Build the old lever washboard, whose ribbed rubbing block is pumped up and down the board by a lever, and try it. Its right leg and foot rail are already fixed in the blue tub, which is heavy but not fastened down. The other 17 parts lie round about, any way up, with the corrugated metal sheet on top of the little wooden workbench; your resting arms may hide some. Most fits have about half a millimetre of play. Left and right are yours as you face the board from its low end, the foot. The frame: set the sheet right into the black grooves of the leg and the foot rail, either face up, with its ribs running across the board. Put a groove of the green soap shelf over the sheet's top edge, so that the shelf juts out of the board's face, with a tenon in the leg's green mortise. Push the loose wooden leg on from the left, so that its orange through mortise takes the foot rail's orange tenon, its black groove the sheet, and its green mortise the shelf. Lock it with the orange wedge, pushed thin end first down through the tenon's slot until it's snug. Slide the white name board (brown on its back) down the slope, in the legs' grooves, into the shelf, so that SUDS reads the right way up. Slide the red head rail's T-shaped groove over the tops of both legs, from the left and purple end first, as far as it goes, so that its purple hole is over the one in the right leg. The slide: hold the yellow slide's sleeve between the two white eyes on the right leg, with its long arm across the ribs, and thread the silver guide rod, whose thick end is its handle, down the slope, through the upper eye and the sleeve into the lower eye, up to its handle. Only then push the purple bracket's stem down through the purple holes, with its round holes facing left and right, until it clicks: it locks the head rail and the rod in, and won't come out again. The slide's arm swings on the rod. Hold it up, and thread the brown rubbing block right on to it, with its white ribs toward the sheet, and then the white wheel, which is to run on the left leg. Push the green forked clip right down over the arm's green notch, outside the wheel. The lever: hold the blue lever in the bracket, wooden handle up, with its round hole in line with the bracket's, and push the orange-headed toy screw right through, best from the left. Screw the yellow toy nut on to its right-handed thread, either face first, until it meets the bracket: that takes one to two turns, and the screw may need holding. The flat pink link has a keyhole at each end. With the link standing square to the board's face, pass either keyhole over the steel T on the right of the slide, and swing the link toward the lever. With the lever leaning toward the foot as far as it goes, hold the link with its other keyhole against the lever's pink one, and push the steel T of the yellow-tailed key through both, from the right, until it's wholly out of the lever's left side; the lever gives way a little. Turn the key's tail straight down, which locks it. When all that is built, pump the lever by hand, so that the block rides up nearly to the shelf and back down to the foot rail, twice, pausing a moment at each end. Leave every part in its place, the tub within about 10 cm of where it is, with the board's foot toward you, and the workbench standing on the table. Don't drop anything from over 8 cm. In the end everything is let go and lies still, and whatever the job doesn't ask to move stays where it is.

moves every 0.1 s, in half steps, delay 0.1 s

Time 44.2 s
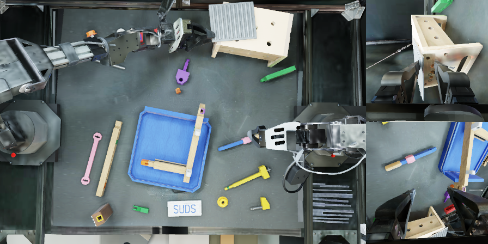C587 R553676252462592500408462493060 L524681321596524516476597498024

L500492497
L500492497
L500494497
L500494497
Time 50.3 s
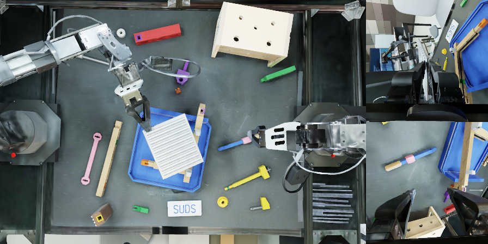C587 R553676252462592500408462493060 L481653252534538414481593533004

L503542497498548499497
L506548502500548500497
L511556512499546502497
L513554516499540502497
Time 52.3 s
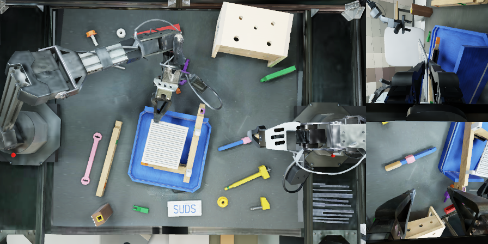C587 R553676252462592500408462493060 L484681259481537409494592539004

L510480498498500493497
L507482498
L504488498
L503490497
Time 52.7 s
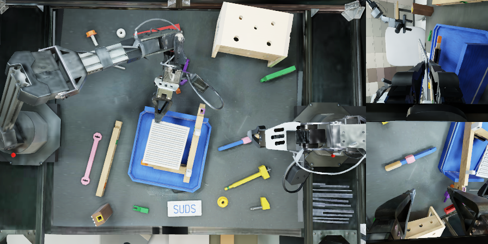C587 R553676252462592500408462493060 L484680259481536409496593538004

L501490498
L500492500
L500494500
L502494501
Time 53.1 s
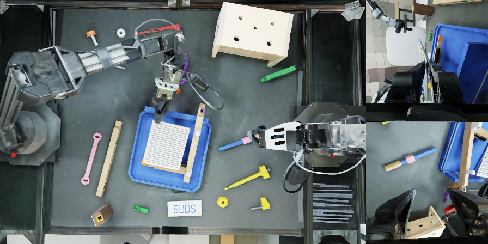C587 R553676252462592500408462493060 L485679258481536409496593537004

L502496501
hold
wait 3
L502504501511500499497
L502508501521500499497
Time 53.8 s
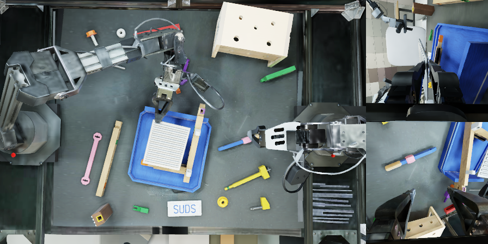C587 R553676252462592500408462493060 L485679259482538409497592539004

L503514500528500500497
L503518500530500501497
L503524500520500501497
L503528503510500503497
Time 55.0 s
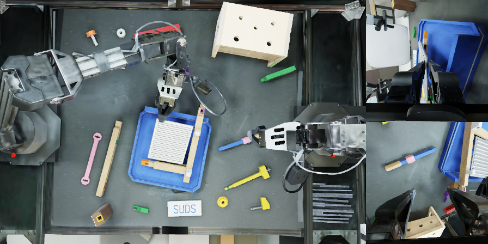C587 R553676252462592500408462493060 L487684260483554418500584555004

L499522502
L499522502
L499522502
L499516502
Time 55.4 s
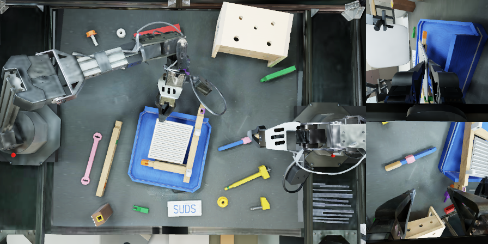C587 R553676252462592500408462493060 L487685260482554418500584555004

L500510500
L498504499
hold
hold
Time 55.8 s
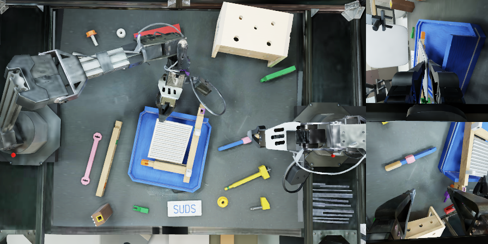C587 R553676252462592500408462493060 L487687260482553418499584555004

hold
L504500498
L507498498
L505498497
L504498495
L501500496
L501498496
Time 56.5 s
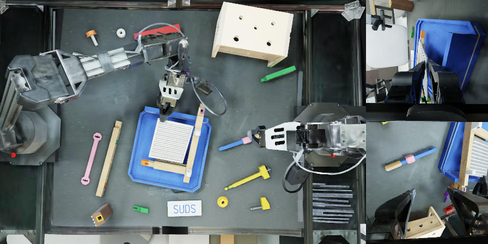C587 R553676252462592500408462493060 L488687260482554418499584555004

hold
hold
hold
hold
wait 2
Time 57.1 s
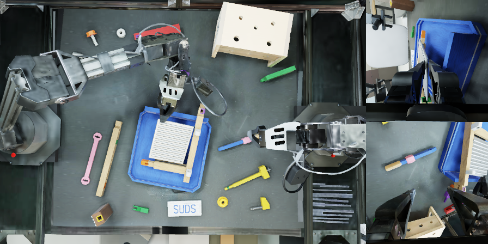C587 R553676252462592500408462493060 L488686259481553418499584555004

hold
L502500501
L504500501
L506500499
L506500499
L507500498501502498497
L510500498
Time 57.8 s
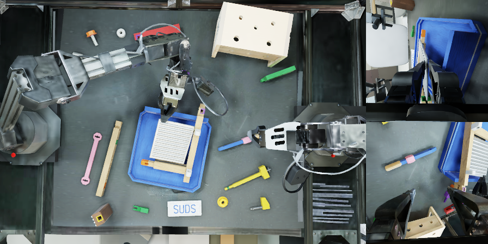C587 R553676252462592500408462493060 L489686260481554418499584555004

L508500496
L504500498
hold
hold
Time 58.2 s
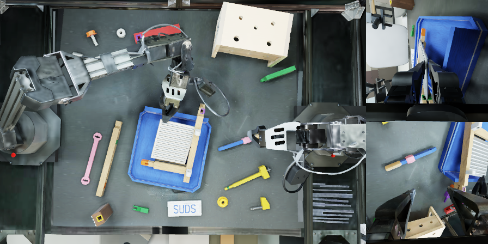C587 R553676252462592500408462493060 L489686259481554418500584555004

hold
L500502497500496497497
L499504494500492497497
L498504493501490496497
L498500493502488494497
L498500493504488493497
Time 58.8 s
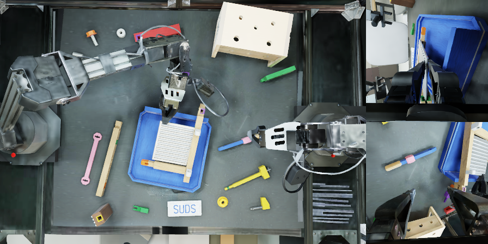C587 R553676252462592500408462493060 L489688258485553417498584554004

L498498493502488491497
L501496496502492494497
L501494498501494496497
L500494500
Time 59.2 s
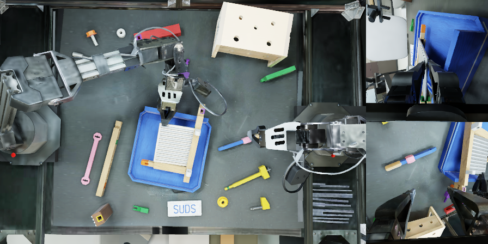C587 R553676252462592500408462493060 L489688257490554417497584555004

L500494500
L500494500
L500494500
L500494500
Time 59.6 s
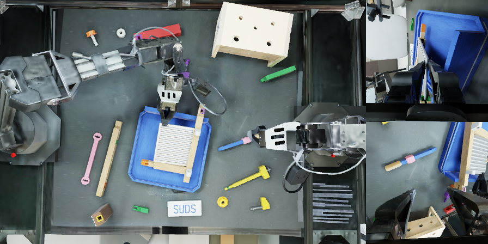C587 R553676252462592500408462493060 L489688257491554417497583555004

L500494500
L500496500
L500496500
hold
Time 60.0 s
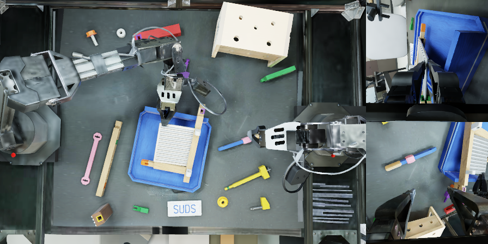C587 R553676252462592500408462493060 L489688257492555417497583555004

L500496500
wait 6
L500500503505502497497
L501502508511502493497
L500508510512504492497
L498510512509504489497
L500514510506506487497
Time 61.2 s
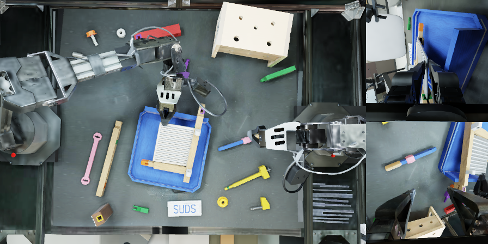C587 R553676252462592500408462493060 L489688258493559419503581559004

L500516510506506487497
L499512507504504493497
L499508504
L499506504
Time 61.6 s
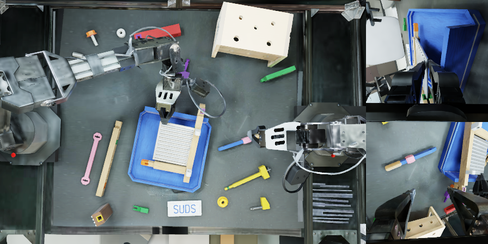C587 R553676252462592500408462493060 L489689258494560420510580559004

L497506503
L497506503
L499506504
L499506504
L499504504
L497504503
L499502504
L499504502
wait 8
L498502499498496499497
L498502496498494499497
hold
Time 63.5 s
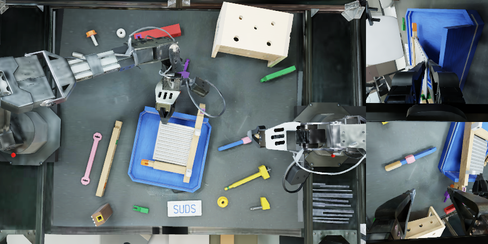C587 R553676252462592500408462493060 L489690258495560421509580560004

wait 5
L500500500500498503497
hold
hold
hold
hold
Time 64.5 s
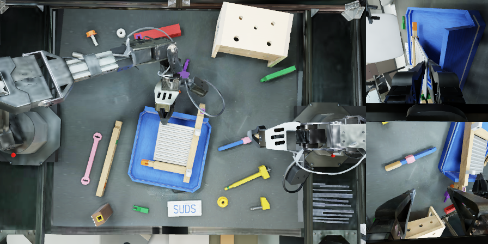C587 R553676252462592500408462493060 L489690258496560420508580560004

hold
L500500497
L499502494
L499502492500500503497
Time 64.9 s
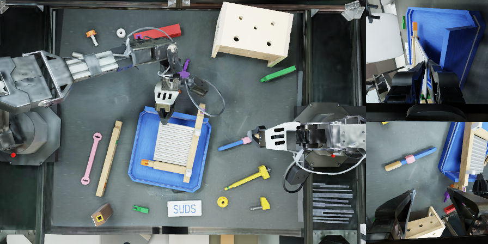C587 R553676252462592500408462493060 L489690258496560420507580560004

L499504489
L497506482
L496508479
L496508479
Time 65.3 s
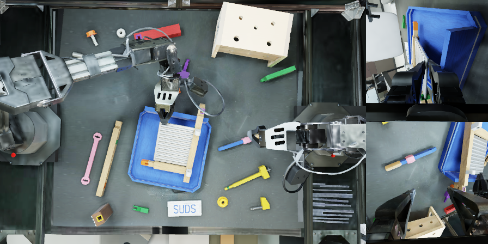C587 R553676252462592500408462493060 L489690258497560420506580560004

L497508482
L498506483
L498506483
L498506483
L498506483
L497506485
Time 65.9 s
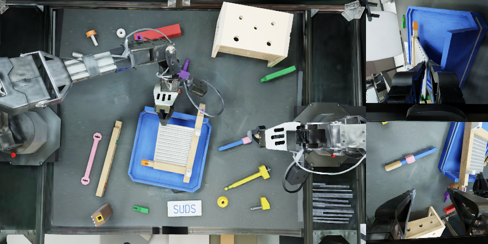C587 R553676252462592500408462493060 L489691257497561421506579560004

L497504487
L500500500500500500497
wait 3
L500500500500500500514
L500500500500500500505
hold
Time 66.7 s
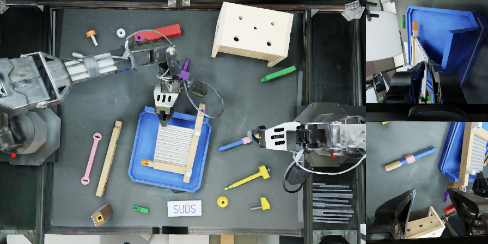C587 R553676252462592500408462493060 L489690256497561421506579561010

L499504504
hold
hold
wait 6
R520482511497506497471 L496488512503500500500
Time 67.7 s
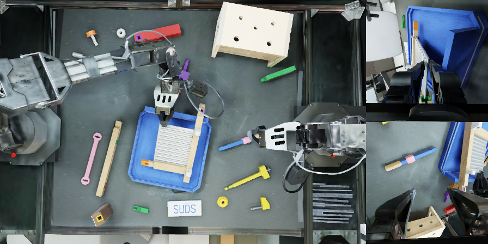C587 R553676252462592500408462493060 L489691257497561421506579561006

R541464523494514498470 L491474524
R553446533493520499482 L489464535507498498500
R537456525494516501500 L497464532507498495500
R538458526493516499500 L489458522514496493500
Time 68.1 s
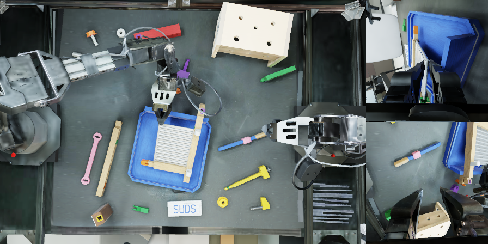C587 R561670256464593500407464503031 L486689260496561421504579561006

R544456531493520499500 L476454514519496490500
R555448540490526500500 L466448511523494491500
R558452542488530498500 L453448503529494490500
R559456545488532498500 L444450496532494490500
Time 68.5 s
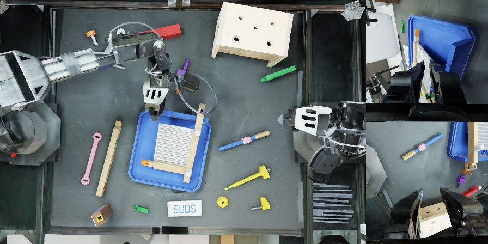C587 R570663262466594499407466517031 L481682261499570428506571570006

R552462540488528498500 L445456491530494488500
R551470542488530498500 L443458487532494490500
R551476545487532497500 L439458483534494489500
R542480540488528498500 L447462485530494491500
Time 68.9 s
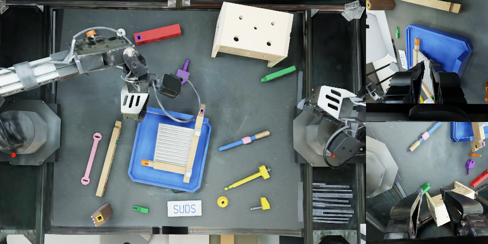C587 R580659270468595499411470535031 L470675259506582442506557582006

R538490542488530498500 L445462486530494491500
R537496543487530497500 L440462488532494490500
R533500542488526498500 L448464488529494490500
R530510542487528497500 L446464487530496491500
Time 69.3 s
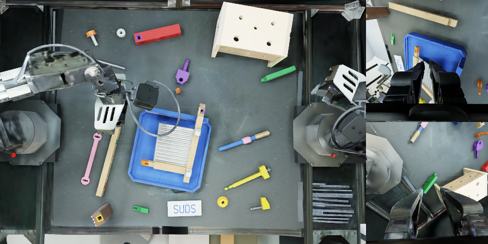C587 R587658277470595499419475553031 L460668256512590458506542591006

R527516546487530497500 L443464487533494491500
R524518540490526497500 L449468489530494491500
R521528543490526497500 L448466488530494491500
R519536546490528497500 L444466490532494493500
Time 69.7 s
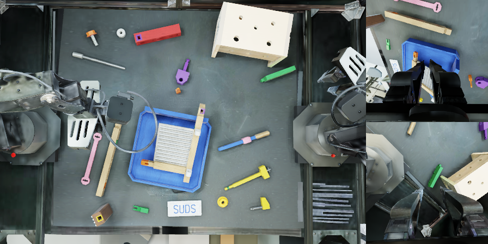C587 R592661284471596497428480567031 L450662253517595475504525597006

R518540541488526496500 L449468489528496492500
R517552540487530497500 L448468488529496493500
R514564540485532496500 L444466490532494493500
R511562537487528497500 L449470489529496493500
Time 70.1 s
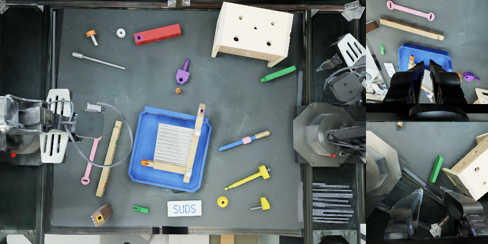C587 R594669292472596496441486579031 L440655251523597492501508600006

R506564533488526496500 L473484496519500495500
R503570534488526496500 L495496506511498499500
R502572533488526496500 L504502508
R500552518491518498500 L508504506
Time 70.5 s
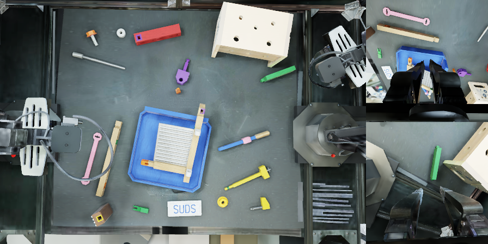C587 R595680299474596494454493588031 L435653250525597499502500600006

R497542513494514498500 L509502505
R497540510494512498500 L509502505
R495540509494510498500 L506504502
R493534505494508501500 L506502502
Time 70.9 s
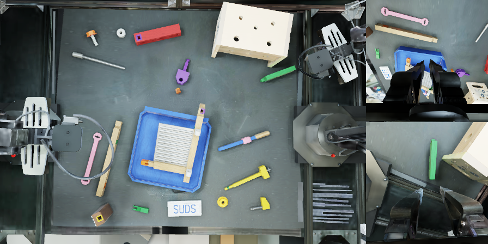C587 R595687303475597493461496592031 L436653250524597500501499600006

R495528503494506501500 L504500501
R494522501496506499500
R496520499497506500500
R496520499
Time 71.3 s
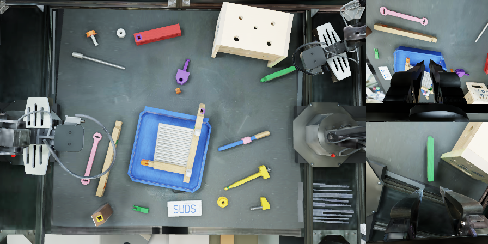C587 R594691304475597493464498593031 L436654250524597501501499600006

R496520499497504500500
R497518500496504499500
R497512497
R497506495
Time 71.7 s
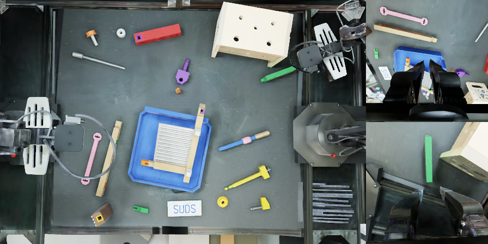C587 R594694305475596492466499594031 L436654250524597501501499600006

R498502496
R498500496
R498500496
R498500496
R498500496
R498500496
R498500496
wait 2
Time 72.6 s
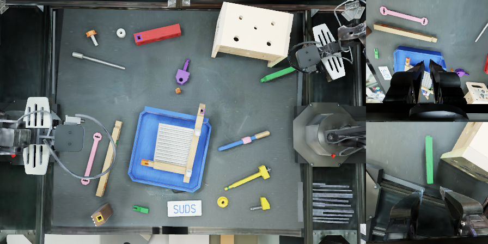C587 R593694305475596491466500594031 L436653250524597501501499600006

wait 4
R494522498
R488538496
R485548496
R487544494
R493528496
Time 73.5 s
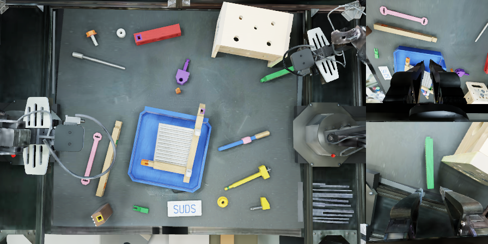C587 R591700304475596492467499594031 L436653250524597501501499600006

R495524496
R495522496
R495524496
R495524496
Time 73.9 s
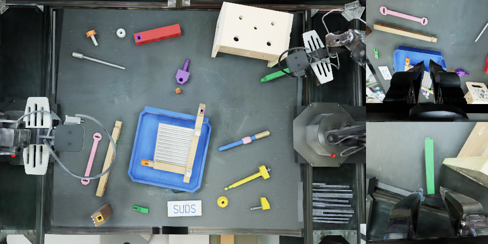C587 R590704304475596492468499595031 L436653250524597501501499600006

R497522495
R497522495
R497520495
R498514496
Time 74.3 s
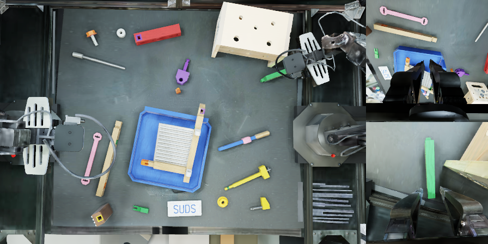C587 R590707304475596492468499595031 L436653250524597501501499600006

R500508497
R500506497
R501506496
R501504498
R501504498
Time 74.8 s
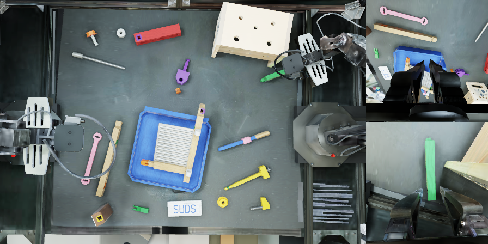C587 R589707303475596492467499595031 L436653250524597501501499600006

hold
hold
hold
hold
R500500500499498502469
